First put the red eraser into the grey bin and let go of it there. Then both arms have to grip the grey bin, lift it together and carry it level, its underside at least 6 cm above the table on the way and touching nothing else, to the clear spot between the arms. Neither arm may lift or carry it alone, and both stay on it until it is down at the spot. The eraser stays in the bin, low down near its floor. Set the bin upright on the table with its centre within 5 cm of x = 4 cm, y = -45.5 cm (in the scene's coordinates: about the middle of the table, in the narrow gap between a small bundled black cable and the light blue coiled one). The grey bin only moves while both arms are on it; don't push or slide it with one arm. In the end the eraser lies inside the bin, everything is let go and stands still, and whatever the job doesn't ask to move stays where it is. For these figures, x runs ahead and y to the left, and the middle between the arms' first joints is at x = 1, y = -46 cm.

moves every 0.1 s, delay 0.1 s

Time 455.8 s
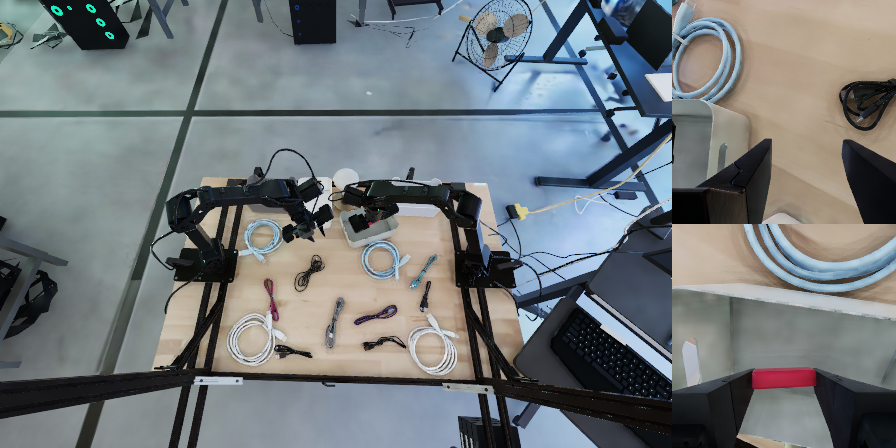C565 R534748365507599515411513457050 L485726339545583468413534466038

R501508500 L501502501
R501507500 L502501501501502501500
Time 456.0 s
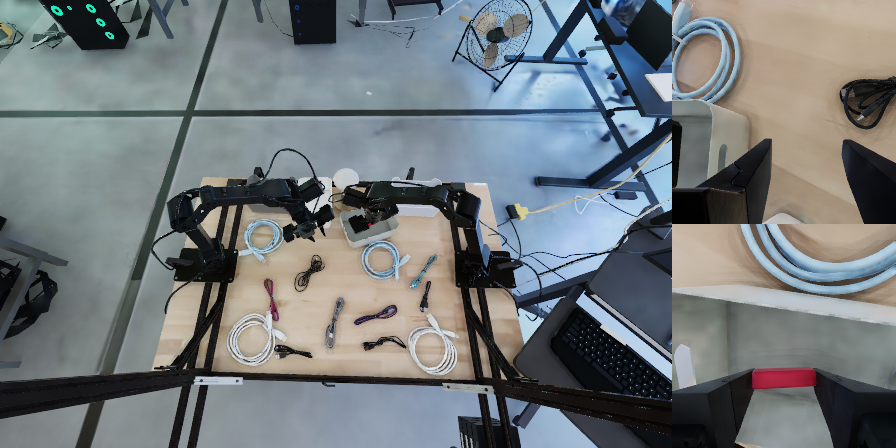C565 R534750365507599515411513457050 L485726339545584468412534467038

R501505500 L501502501
R501506500 L500502502
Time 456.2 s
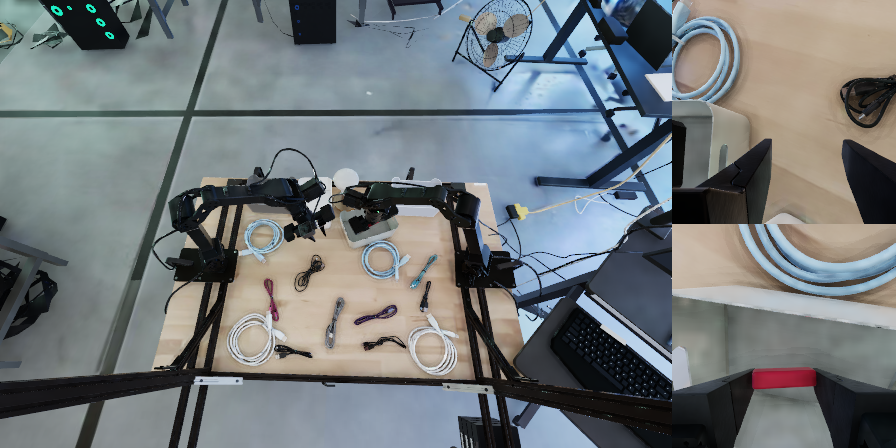C565 R534751365507599515411513457050 L486726339544584468412534467038

R501506500 L500502501
R501505500 L501501501500501500500
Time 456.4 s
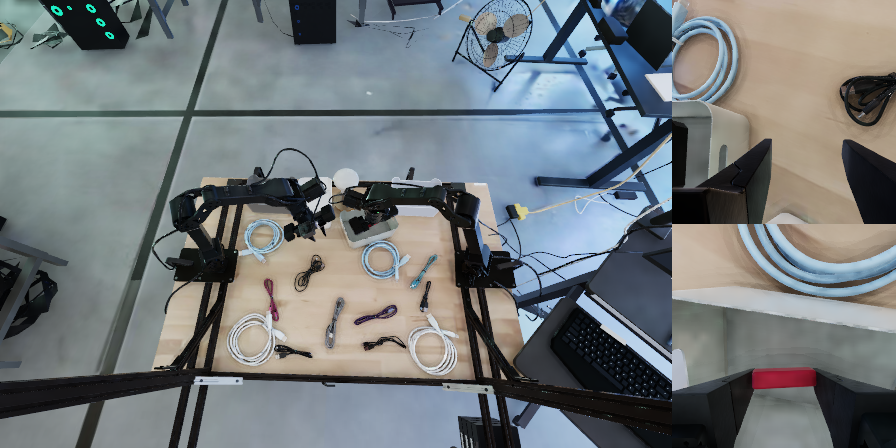C565 R534752365507599515411513457050 L486726339543584468411534469038

R500503500
hold
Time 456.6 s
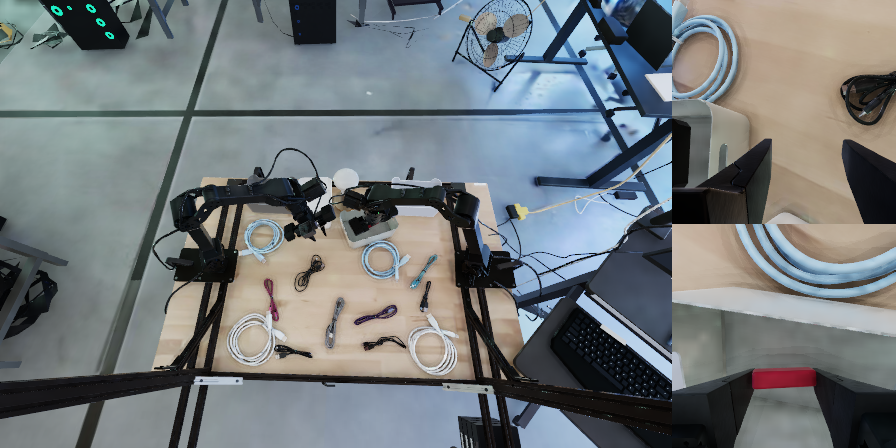C565 R534753365507599515411513457050 L486727340543584468411534469038

hold
hold
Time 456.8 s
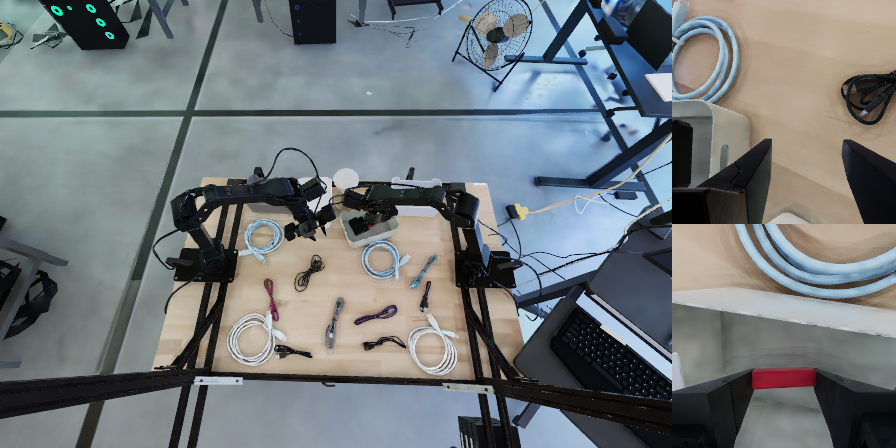C565 R534753365507599515411513457050 L486727340543584468411534469038

hold
R501500499500501499514
R501500501500501500513
